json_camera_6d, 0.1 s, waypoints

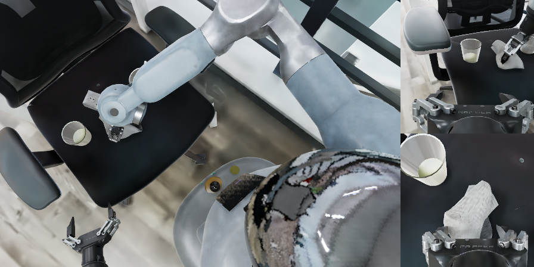R -260 -29 933, -24 13 96, 32 -92 21, 86. L -307 213 790, -31 -62 73, 93 -37 8, 104. Camera 1385, 0 -21 -98
{"right": {"position": [-0.260, -0.029, 0.933], "rotation": [-0.914, -0.361, -0.183, 0.323, -0.923, 0.208], "gripper": 0.086}, "left": {"position": [-0.307, 0.213, 0.790], "rotation": [-0.216, -0.698, -0.683, 0.926, -0.367, 0.083], "gripper": 0.104}}

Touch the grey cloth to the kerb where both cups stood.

{"right": {"position": [-0.262, -0.030, 0.938], "rotation": [-0.914, -0.358, -0.191, 0.321, -0.926, 0.201], "gripper": 0.079}, "left": {"position": [-0.307, 0.213, 0.790], "rotation": [-0.216, -0.698, -0.683, 0.926, -0.367, 0.083], "gripper": 0.104}}
